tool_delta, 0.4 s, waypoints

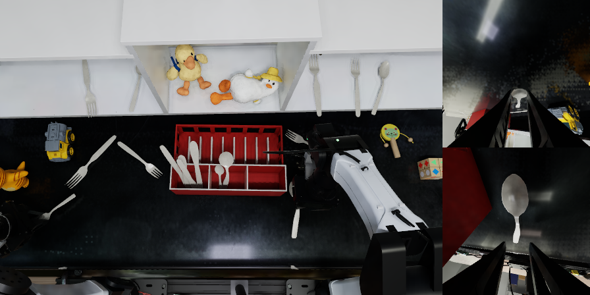R 195 793 66, -14 93 -34, 99 12 -8, 34. L -482 809 34, 28 94 22, -66 2 75, 23. Camera 848, -2 96 27, 100 2 0

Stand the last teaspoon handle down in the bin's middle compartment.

R500495498506500502499 L495502487497502501496
